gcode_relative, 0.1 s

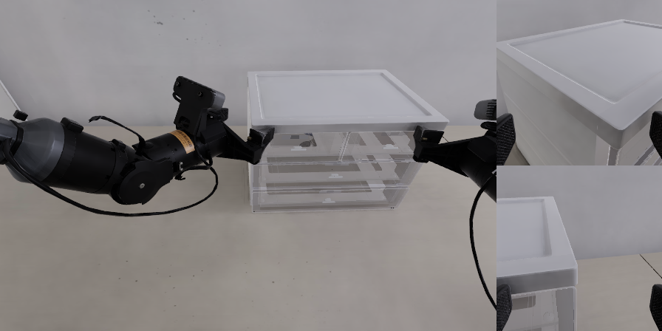R 341 -359 223, 97 -18 -17, -18 -98 1, 99. L 375 -6 226, 77 -62 -17, -63 -78 0, 99. Camera -2 -14 458, 75 0 -66, 0 -100 0

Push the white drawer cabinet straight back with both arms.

T1 G91 G1 X0.1 Y-0.5 Z-0.2 A-0.1 B0.0 C-0.1 S99.2
T2 G91 G1 X0.6 Y0.1 Z0.7 A0.2 B0.2 C0.0 S99.2
